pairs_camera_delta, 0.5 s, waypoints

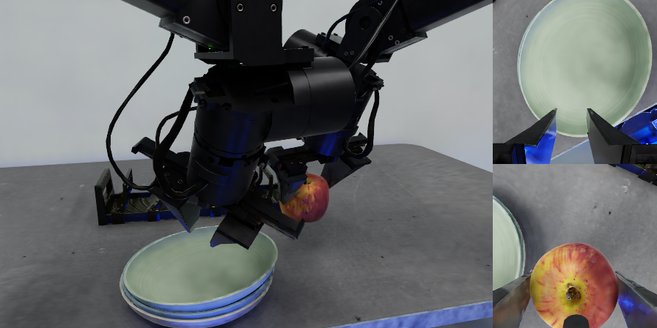R 83 40 561, -22 77 60, 83 -17 53, 68. L -45 72 413, -22 66 72, 87 47 -17, 25. Camera 314, 0 -96 -29

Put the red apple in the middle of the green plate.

R: position x=-104 y=+13 z=-53 rotation rx=-0.3 ry=+1.1 rz=+0.9 grip=-16 | L: position x=-100 y=-21 z=-52 rotation rx=+7.2 ry=+1.1 rz=-9.2 grip=+1
